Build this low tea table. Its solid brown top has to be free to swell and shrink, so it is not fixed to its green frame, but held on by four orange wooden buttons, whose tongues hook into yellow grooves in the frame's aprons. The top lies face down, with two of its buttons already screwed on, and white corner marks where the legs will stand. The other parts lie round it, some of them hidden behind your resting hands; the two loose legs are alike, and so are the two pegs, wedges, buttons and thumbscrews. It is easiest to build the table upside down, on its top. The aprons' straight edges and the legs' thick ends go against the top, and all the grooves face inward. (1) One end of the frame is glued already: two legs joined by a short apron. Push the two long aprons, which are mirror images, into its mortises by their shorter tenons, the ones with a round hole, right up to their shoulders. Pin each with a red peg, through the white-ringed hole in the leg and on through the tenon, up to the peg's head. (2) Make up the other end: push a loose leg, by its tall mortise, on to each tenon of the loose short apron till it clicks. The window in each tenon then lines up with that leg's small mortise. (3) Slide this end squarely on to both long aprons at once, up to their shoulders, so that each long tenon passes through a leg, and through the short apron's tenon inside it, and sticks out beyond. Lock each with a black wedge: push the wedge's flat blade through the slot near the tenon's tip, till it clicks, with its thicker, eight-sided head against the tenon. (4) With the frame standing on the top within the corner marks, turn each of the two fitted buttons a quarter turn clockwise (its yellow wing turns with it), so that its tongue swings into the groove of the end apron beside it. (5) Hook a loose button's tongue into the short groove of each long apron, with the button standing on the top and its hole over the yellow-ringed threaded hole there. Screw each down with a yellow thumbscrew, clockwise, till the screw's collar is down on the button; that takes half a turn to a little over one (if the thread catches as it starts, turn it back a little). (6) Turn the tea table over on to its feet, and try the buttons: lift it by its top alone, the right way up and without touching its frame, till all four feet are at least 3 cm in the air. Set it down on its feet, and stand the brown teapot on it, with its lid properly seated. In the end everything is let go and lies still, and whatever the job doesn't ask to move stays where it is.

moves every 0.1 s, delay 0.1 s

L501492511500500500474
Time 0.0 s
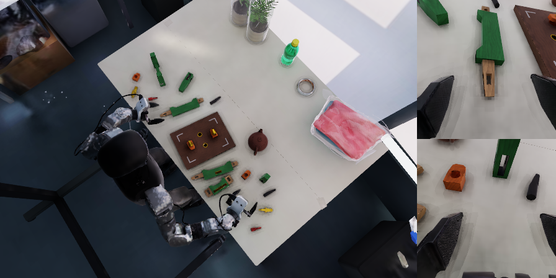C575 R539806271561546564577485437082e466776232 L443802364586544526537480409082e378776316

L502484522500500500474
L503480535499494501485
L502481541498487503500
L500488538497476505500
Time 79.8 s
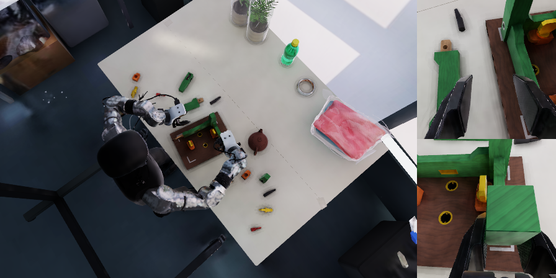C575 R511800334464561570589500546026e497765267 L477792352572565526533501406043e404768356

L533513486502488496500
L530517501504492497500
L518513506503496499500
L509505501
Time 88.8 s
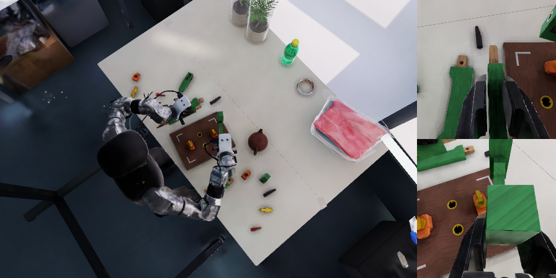C575 R511787328497561579600501504026e495767256 L481789363570560537546500411014e408770356

R501494468499539500490
R504499464498540500490
R498505464498537501490
R491506468500536503490
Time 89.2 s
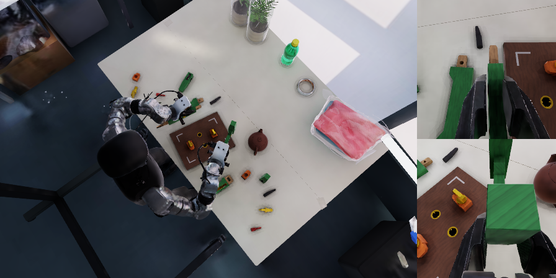C575 R512785318536561571590499456026e487776256 L481789363570560537546500411014e408770356

R494508468500538502490e477511480
R494510471500537502490e476511484
R493515476500535501490
R495517478501535500490
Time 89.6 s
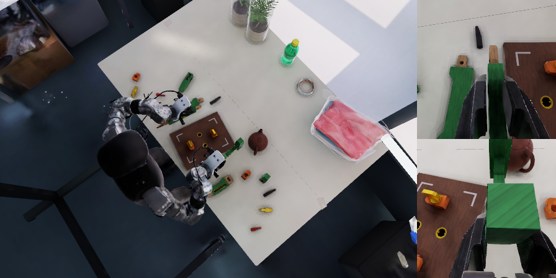C575 R511788307563562548560500420026e478782252 L481789363570560537546500411014e408770356

R497521480499531499490
R499522483498528499490
R499524490498518499490
R498528496498510499490
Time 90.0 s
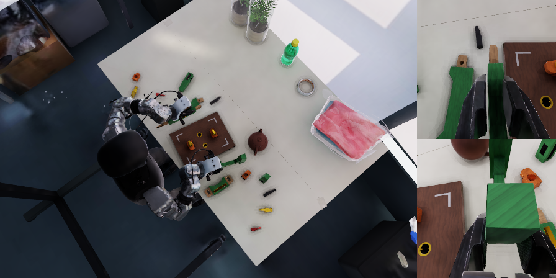C575 R511795301575562522527502404026e466787255 L481789363570560537546500411014e408770356

R498520498498504499490
R496510501
R495504502
R494504502
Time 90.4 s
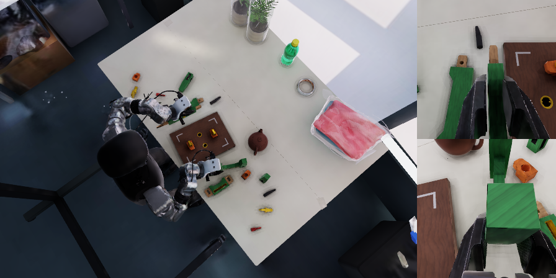C575 R512800300578561516520500402026e462787254 L481789363570560537546500411014e408770356

R494504501
R495504501
R496503501
R498501501
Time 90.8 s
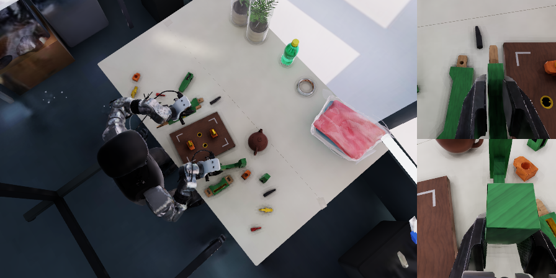C575 R511800300578561516520500402026e461787254 L481789363570560537546500411014e408770356

hold
hold
hold
R500504500
R500506499
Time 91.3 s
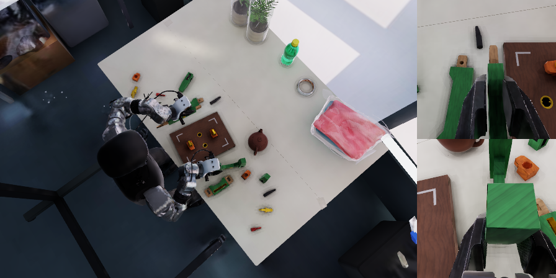C575 R511801300577561516521500402026e461788254 L481789363570560537547500411014e408770356

R501506499
R501504500
R502504500
R502503499e495501502
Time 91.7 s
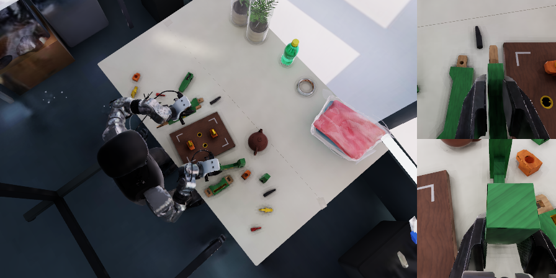C575 R510803300577562516521500402026e460788253 L481789363570560537547500411014e408770356

R502501499e495501503
hold
hold
hold
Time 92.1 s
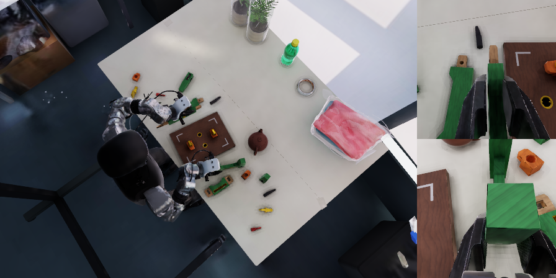C575 R510803300577561517521500402026e459788254 L481789363570560537547500411014e408770356

hold
R500500499500500500530
R500500499500500500530
R500499499500500500525
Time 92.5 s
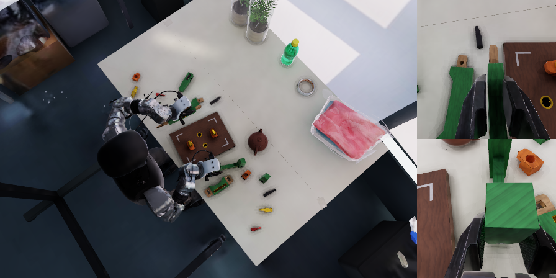C575 R510803300577562516521500402040e459788254 L481789363570560537547500411014e408770356

R500499500500500500506
hold
hold
hold
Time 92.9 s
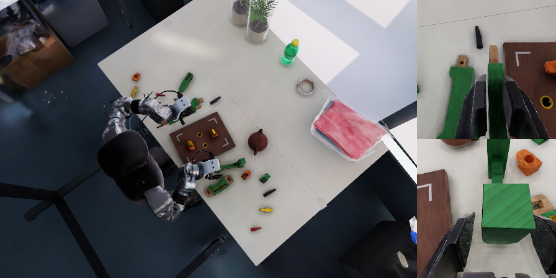C575 R511803300577561516521499402055e459788254 L481789363570560537547500411014e408770356

R490492499
R480484497
R474471496505489501500
R474462496509479502500
R486462496512471502500e518494479
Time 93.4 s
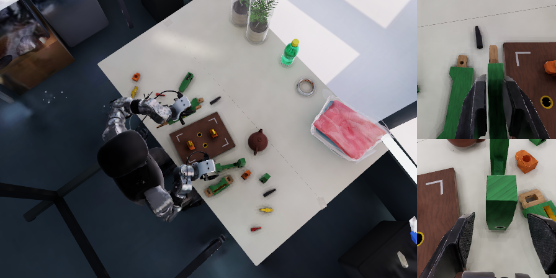C575 R505797298575562522526503404055e457787252 L481789363570560537547500411014e408770356

R495466498514467503500
R509467496517465501500e529475453
R517471494516465500500e528471454
R528480492515467501500
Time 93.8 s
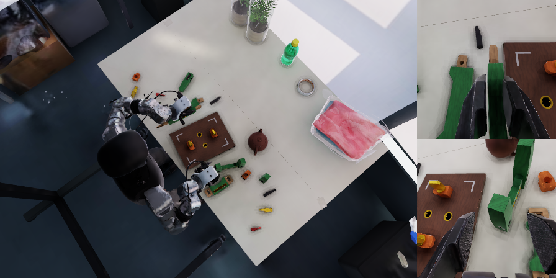C575 R504786297557558558562517423055e465782241 L481789363570560537547500411014e408770356

R536485489514469501500
R545494479509471498500e519466472
R549498476506470494500e523455467
R549500483506467488500
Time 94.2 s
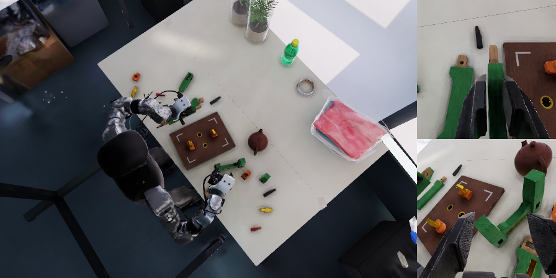C575 R515781294526546585586528458055e474774234 L481789363570560537547500411014e408770356

R546504486505468486500
R541514489498469485500
R534523491493471484500
R521534500489476486500
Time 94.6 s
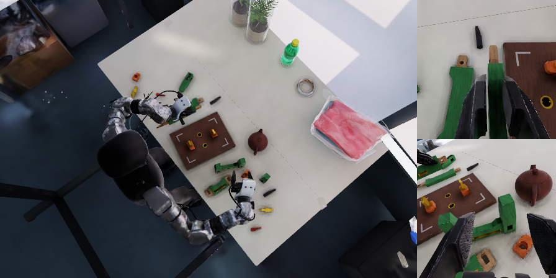C575 R530780293496537593599513499055e488765237 L481789363570560537547500411014e408770356

R511541507487481489500
R501538515490488493500
R499530517493494495500
R499517509496498497500
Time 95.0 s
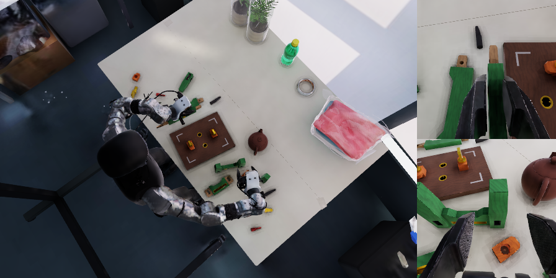C575 R533793299480548586598503521055e497763252 L481789363570560537547500411014e408770356

R503504503
R504497499
R504496500
R504495500
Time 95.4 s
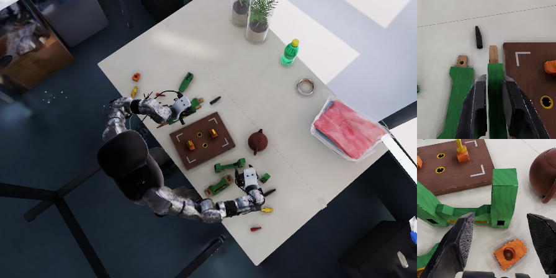C575 R532796301479550584597502523055e497764254 L481789363570560537547500411014e408770356

R504496499
R504496499
R503497499
R502498499
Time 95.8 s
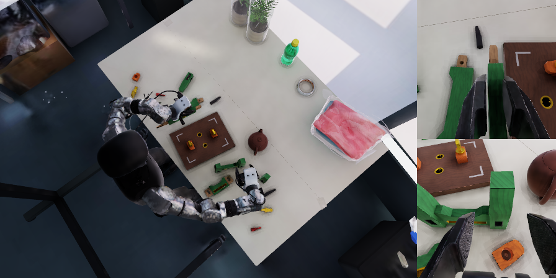C575 R533796301480550584597502522055e497764254 L481789363570560537547500411014e408770356

R501499499
hold
R499503505
R497506509501501500500
R496507509
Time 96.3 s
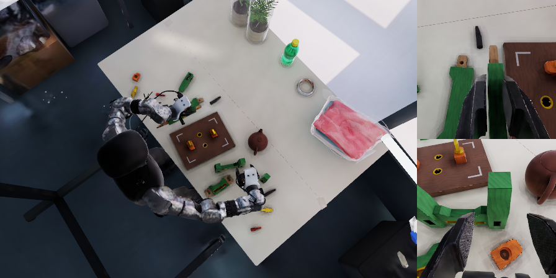C575 R533796301481550584598501521055e497764254 L481789363570560537547500411014e408770356

R495507509
R496506510
R496507510
R496507509
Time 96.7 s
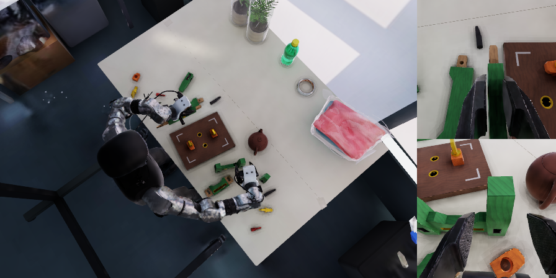C575 R532797304482549585598500521055e496765255 L481789363570560537547500411014e408770356

R497506508
R497506507
R497506508
R497505506
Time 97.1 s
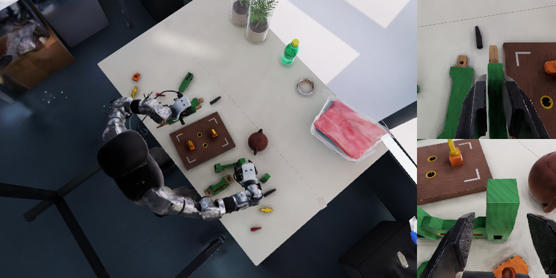C575 R532799306482550585598501520055e496766256 L481789363570560537547500411014e408770356

R497503504e501497499
R498502502e501497498
R498500503
R498500503
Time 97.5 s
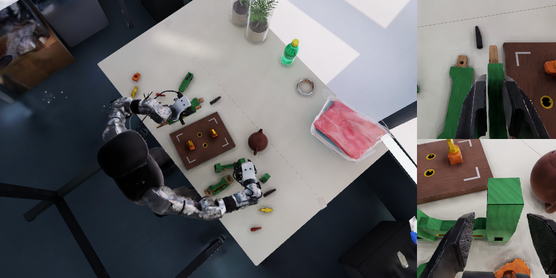C575 R532800307482550584598501521055e496765256 L481789363570560537547500411014e408770356

R498500502
hold
hold
hold
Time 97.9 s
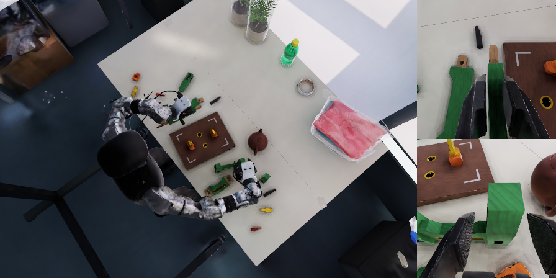C575 R531799308481550585598501521055e496765256 L481789363570560537547500411014e408770356

R500501500499500500460
R500501500500500500460
R500500500500500500460
R500500500500500500475
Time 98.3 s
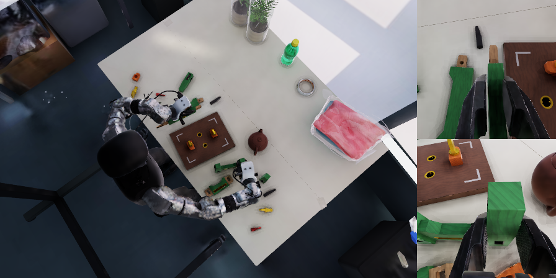C575 R531800308481550585598501521026e496765256 L481789363570560537547500411014e408770356

R500500500500500500475
R500500500500500500475
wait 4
R500487500
R500473500
R496456507
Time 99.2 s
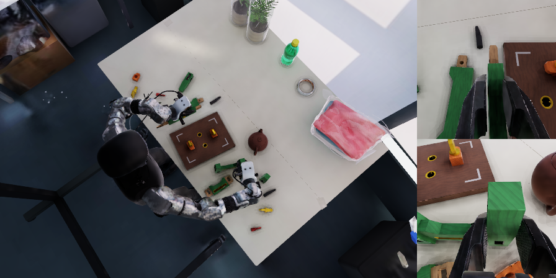C575 R531798307481551584598501521026e496765255 L481789363570560537547500411014e408770356

R491447515502502500490
R487452521502515500490
R485459523502527501490
R484468522502534501490
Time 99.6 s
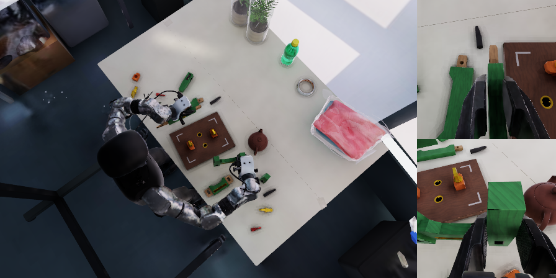C575 R529784312491551586600501510026e496763249 L481789363570560537547500411014e408770356

R487473520501536500490
R488482516500537500490
R491488512499537500490
R492494509498538499490e489523552
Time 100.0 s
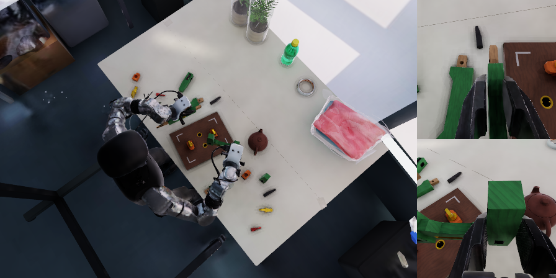C575 R524775321528549583594503467026e492770254 L481789363570560537547500411014e408770356

R492500507497538499490
R487505511498536500490
R483507517501536502490
R488515515499533500490e468513527
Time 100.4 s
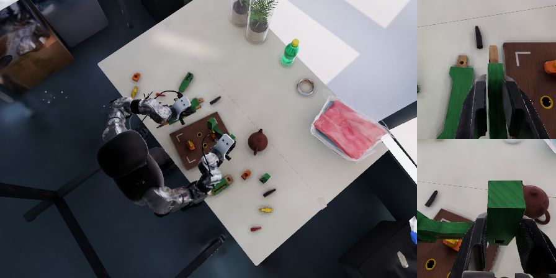C575 R520775326560550562571502430026e484778272 L481789363570560537547500411014e408770356

R490521515498529498490e472510513
R490529515498517497490
R490533515500507498490
R495530509501502497490
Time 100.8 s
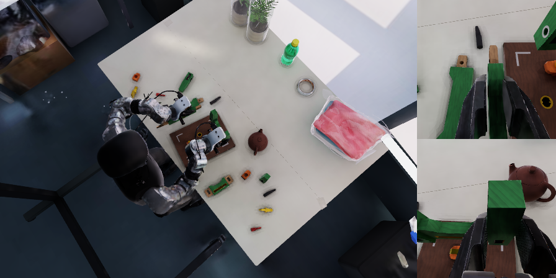C575 R517785331575552541547500412026e474782278 L481789363570560537547500411014e408770356

R497526507
R497514506
R497504505
R498498503
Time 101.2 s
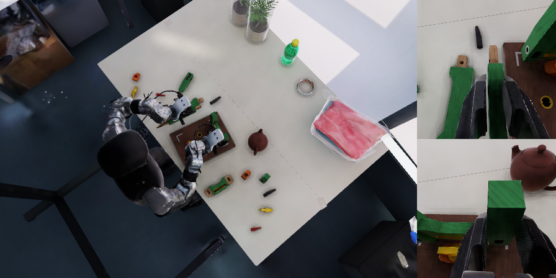C575 R516794331577551539545500411026e472784273 L481789363570560537547500411014e408770356

R497498503
R498498503
R498498502
R498499502
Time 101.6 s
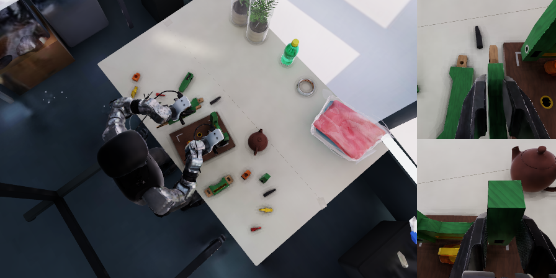C575 R516793332577550539546500411026e472784273 L481789363570560537547500411014e408770356

R498499502
R499499501
R499499501
hold
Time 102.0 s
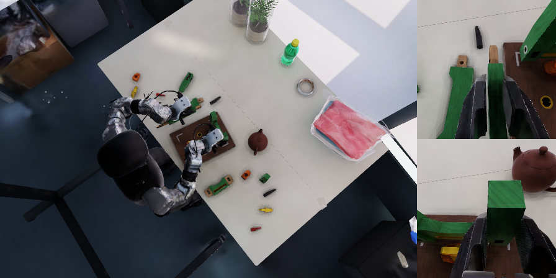C575 R516793332577549540546500411026e472785273 L481789363570560537547500411014e408770356

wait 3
R499502499
R499505498
R498507498499501501490
R498508498
R499508498
R500508499
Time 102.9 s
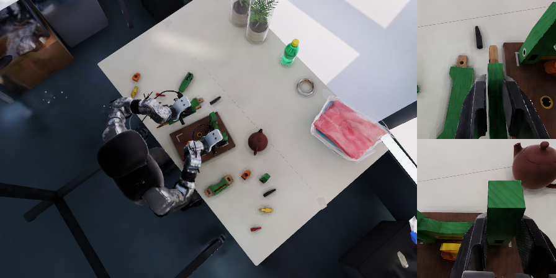C575 R515795332577550539545500411026e471785273 L481789363570560537547500411014e408770356

R501505499
R501504499
R501503499
R501503499
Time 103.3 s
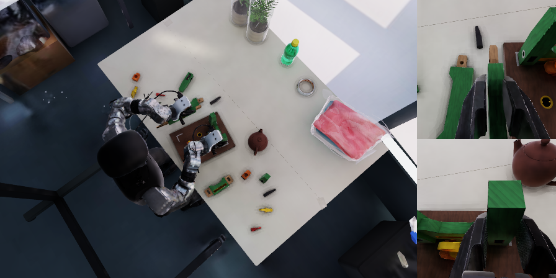C575 R515796332577550539545500411026e471785272 L481789363570560537547500411014e408770356

R501503498
R501502499
R501502499
hold
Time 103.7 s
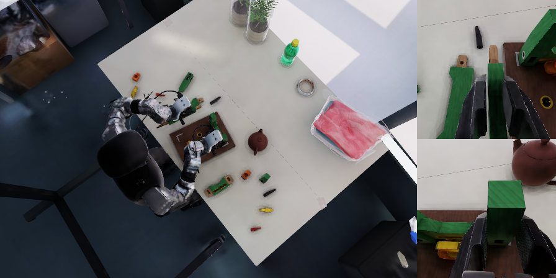C575 R515796331577550539545500411026e471785272 L481789363570560537547500411014e408770356

hold
hold
R500500500500500500530 L505503489
R500500500500500500530 L510505478500501500490
R490493495500499499524 L516508465
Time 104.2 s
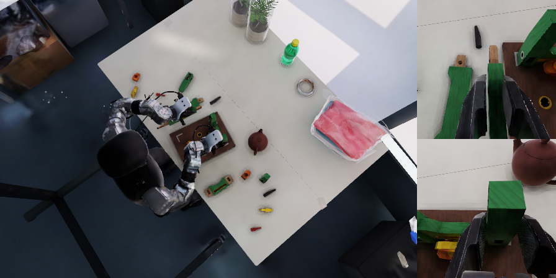C575 R515797331577550539545500411040e470785272 L482790360570561537547500412014e410771356

R479487489500498499506 L517508462501502500490
R480483490504486497500 L514516469
R485481494508475496500 L508524480
R494483497509466494500 L503529492
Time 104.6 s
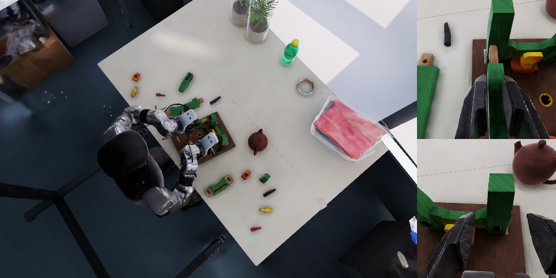C575 R511793328575547546553500415055e470786267 L488793348572560535544499410014e417777351

R497485500509463495500 L502529496
R503488500507463495500 L501518499
R505490500506463495500 L501508498
R509495498503464496500 L501501498
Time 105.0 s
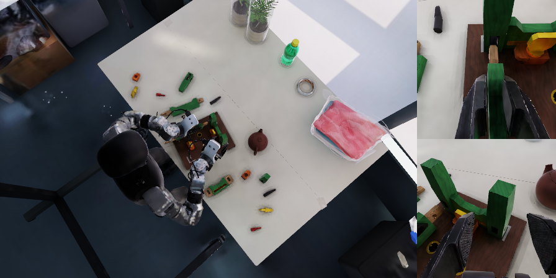C575 R510790327549539578585499447055e480780250 L488801347571560536545500411014e416780347

R512499495500465495500 L500501497
R513502495496465496500 L500502497
R513506494493465495500 L499501498
R512513493489466497500
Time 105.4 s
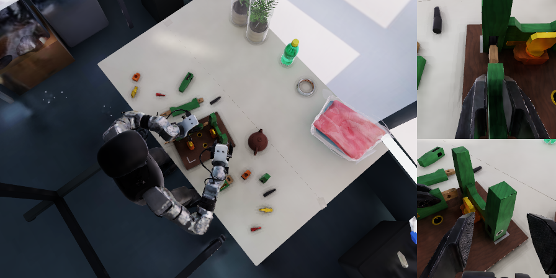C575 R512790327510539592599494491055e488770244 L488802347571560536545500411014e416780347

R511517491486468499500
R509519493484472500500
R507521494483476502500
R501521502486484502500
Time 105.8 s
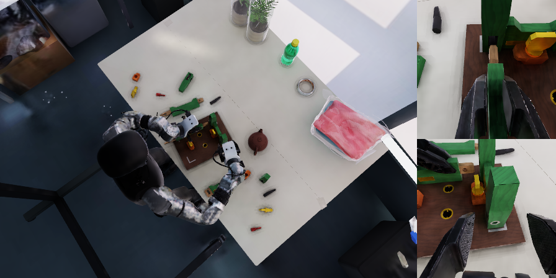C575 R514795326475553581594495533055e496764253 L488802347571560536545500411014e415780347

R499521507490491502500
R500513505495496501500
R504504502
R506498499
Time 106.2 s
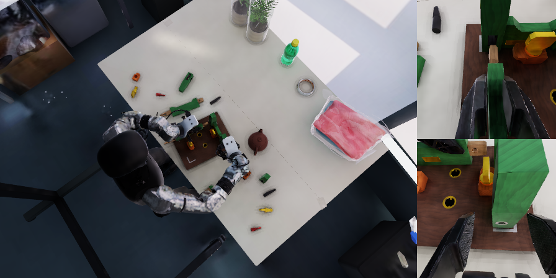C575 R512802328463561570589501546055e498763263 L488802347571560536545500411014e415780347

R504495501
R504494502
R504494502
R504495502
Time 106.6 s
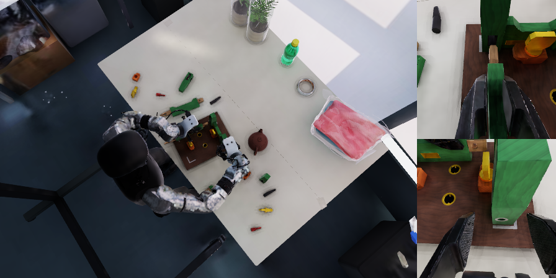C575 R513802328463562569589502546055e498763263 L488802347571560536545500411014e415780347

R503496501
R502497500
R501498500
hold
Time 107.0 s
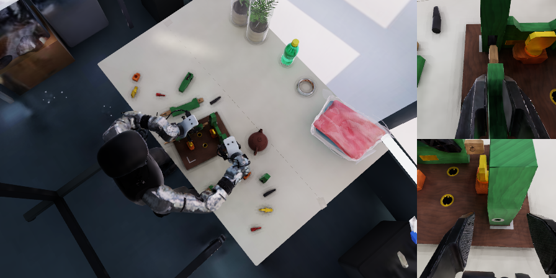C575 R513801328464561570589501545055e498763263 L488802347571560536545500411014e415780347

hold
hold
R498504504
R497508507
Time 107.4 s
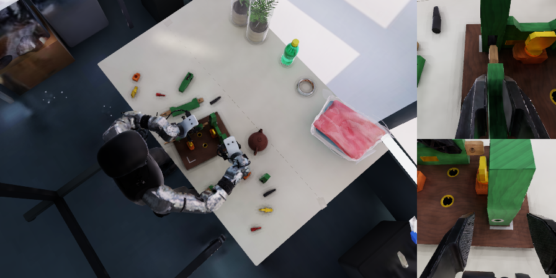C575 R513801328464561570589501545055e498763263 L488802347571560536545500411014e415780347

R496510508
R496510507
R497509506
R497509506
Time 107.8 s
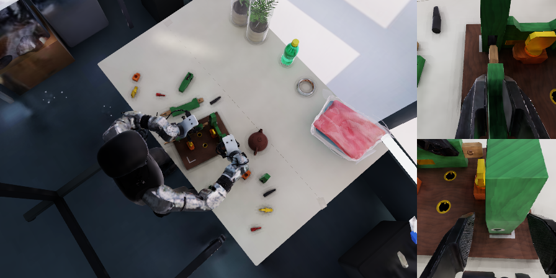C575 R512803331463560571589501545055e498764265 L488802347571560536545500411014e415780347

R497508505
R496508505
R496507505
R497506503
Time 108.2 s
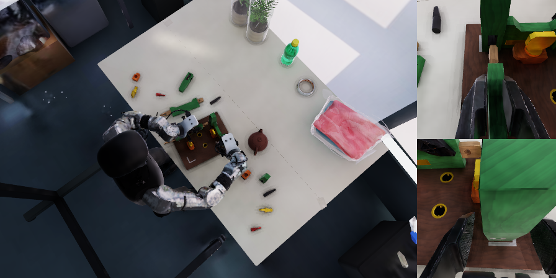C575 R511805333464560571590501544055e497765267 L488802347571560536545500411014e415780347

R499505501
R499503500
R498503500
R498503500
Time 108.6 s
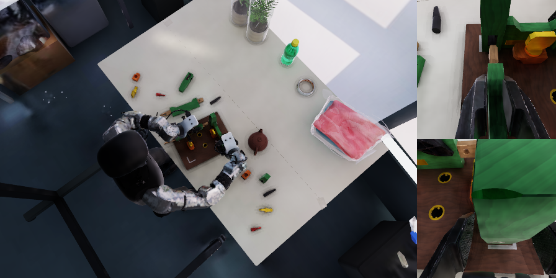C575 R511805334464560571590501544055e497765268 L488802347571560536545500411014e415780347

R498503500
R499502500
hold
R500500500500499500460
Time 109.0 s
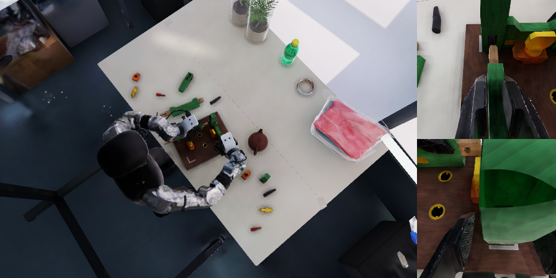C575 R511806334464561571589501545055e497765268 L488802347571560536545500411014e415780347

R500500500500500500460
R500500500500500500460
R499500500500500500475
R499501500500500501475
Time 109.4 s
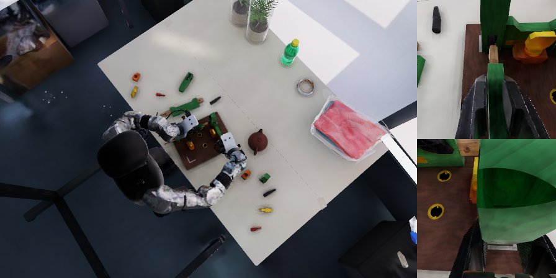C575 R511806334464561571589500545026e497765269 L488802347571560536545500411014e415780347

R500500500500500501475
hold
hold
hold
